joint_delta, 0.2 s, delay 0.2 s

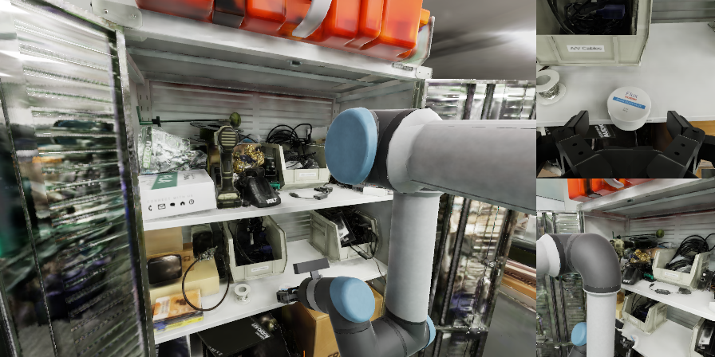R joints -182 -3 97 -239 -94 3, 661 94 62, 82 -10 -57, -12 -99 -1, 85. Camera 183 437 527, 87 -45 -20, -45 -89 2

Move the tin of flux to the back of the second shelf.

R493550391559505496500
